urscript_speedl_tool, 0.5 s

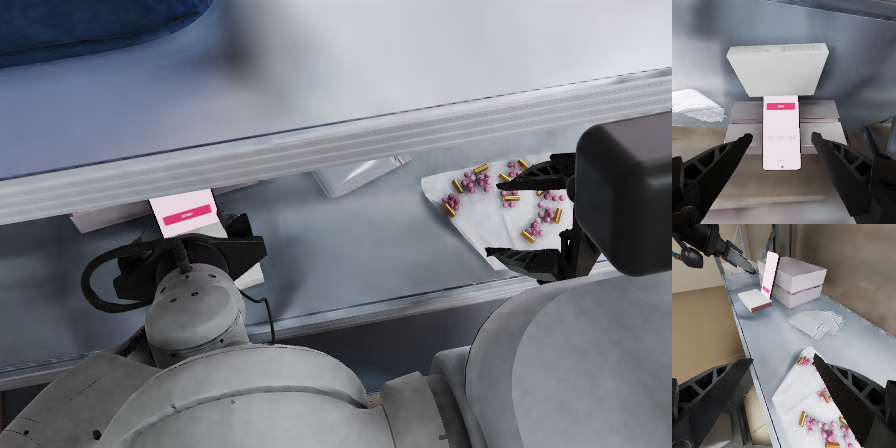R 180 842 368, -79 57 24, 29 0 96, 82. L -161 831 352, -22 66 72, -96 1 -29, 81. Camera 947, 0 92 39, 100 0 0

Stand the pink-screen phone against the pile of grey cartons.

speedl(in_tool([0.000, 0.000, 0.000, 0.00, 0.00, 0.00]), a=5) # right
rq_move(1) # right
speedl(in_tool([0.009, -0.001, -0.027, 0.00, 0.00, 0.00]), a=5) # left
rq_move(0) # left
